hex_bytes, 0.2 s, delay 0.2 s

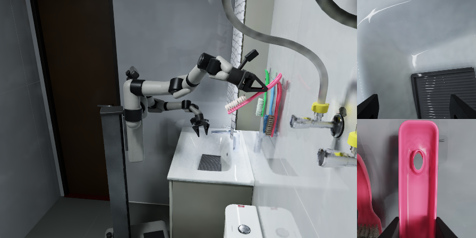R 306 222 931, 92 36 -14, -12 -7 -99, 26. L 157 690 1596, 16 83 -53, -86 38 34, 54. Base. Camera 851, 0 34 94, 100 0 0

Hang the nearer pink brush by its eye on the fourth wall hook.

7A482B87D7F481F7D3FFF800800800800800800638800800800
